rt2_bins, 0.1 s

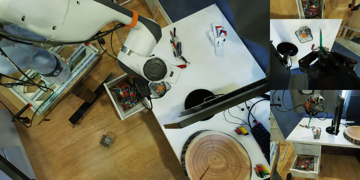R 445 326 253, -8 36 -93, -89 39 23, 9. Camera 526 42 1038, -13 16 -98, 78 63 0

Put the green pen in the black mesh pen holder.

0 133 128 126 139 120 130 255
